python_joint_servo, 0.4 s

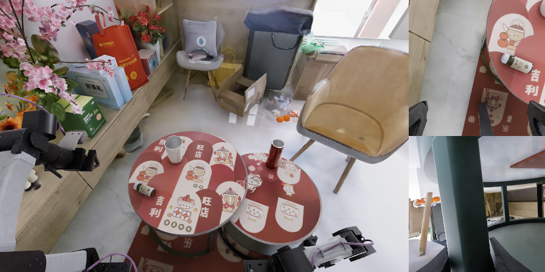R joints -75 194 99 12 -69 101, 236 -594 -307, 92 19 -35, -18 98 5, 28. L joints 12 75 90 -80 6 12, 274 349 291, 42 -2 -91, -3 -100 1, 90. Camera -98 -53 813, 69 -2 -72, -2 -100 1
right.servo_j([-1.317, 3.385, 1.733, 0.211, -1.208, 1.765])
right.gripper.move(0.028)
left.servo_j([0.206, 1.315, 1.563, -1.396, 0.108, 0.209])
left.gripper.move(0.090)

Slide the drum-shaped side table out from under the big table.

right.servo_j([-1.430, 3.376, 1.809, 0.035, -1.106, 1.947])
right.gripper.move(0.000)
